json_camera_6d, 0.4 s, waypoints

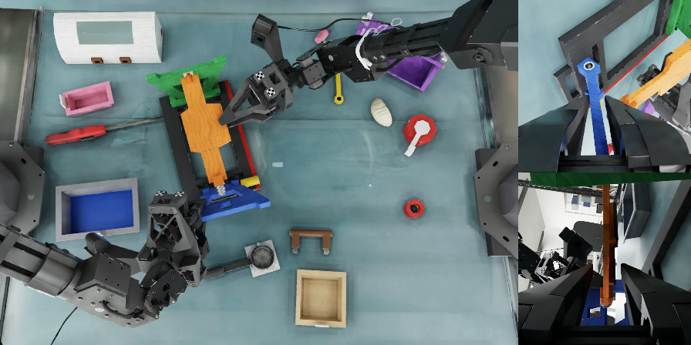R -53 -88 746, -85 51 -11, -5 13 99, 24. L -97 59 724, 23 -53 82, -15 -85 -51, 13. Camera 783, 0 -26 -97
{"right": {"position": [-0.053, -0.088, 0.746], "rotation": [-0.516, -0.852, 0.082, -0.053, 0.127, 0.991], "gripper": 0.024}, "left": {"position": [-0.097, 0.059, 0.724], "rotation": [-0.963, 0.003, 0.269, -0.145, -0.848, -0.509], "gripper": 0.013}}

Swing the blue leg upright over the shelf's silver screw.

{"right": {"position": [-0.054, -0.089, 0.746], "rotation": [-0.517, -0.852, 0.081, -0.053, 0.126, 0.991], "gripper": 0.000}, "left": {"position": [-0.097, 0.059, 0.724], "rotation": [-0.963, 0.003, 0.270, -0.145, -0.849, -0.509], "gripper": 0.012}}
